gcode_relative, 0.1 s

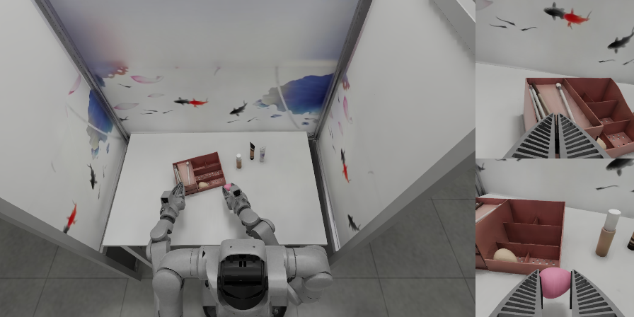R 462 77 84, 78 35 -52, 41 -91 0, 41. L 462 320 119, 93 -8 -37, -3 -99 14, 1. Camera -183 -6 1360, 54 2 -84, 0 -100 -3

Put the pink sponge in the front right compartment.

T1 G91 G1 X8.0 Y5.9 Z-0.3 A-0.3 B-0.1 C-0.9 S34.0
T2 G91 G1 X0.0 Y0.0 Z0.0 A0.0 B0.0 C0.0 S1.9
